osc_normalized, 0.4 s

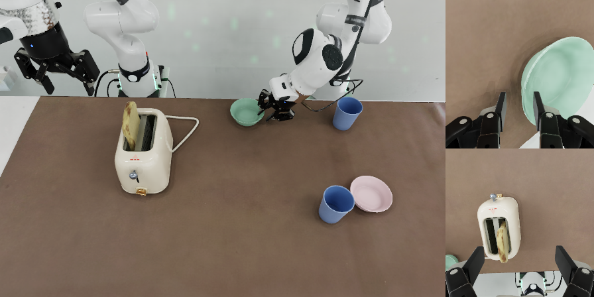R 530 -376 381, 3 3 -100, -8 -100 -3, 87. L 279 98 38, -20 -40 -89, -38 -81 45, 33. Camera 1039 -49 884, -59 0 -81, -1 100 1

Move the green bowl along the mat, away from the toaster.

[-0.087, 0.067, -0.099, -0.015, 0.006, 0.025, -1.00, 0.000, 0.000, 0.000, -0.007, 0.005, 0.005, 1.00]
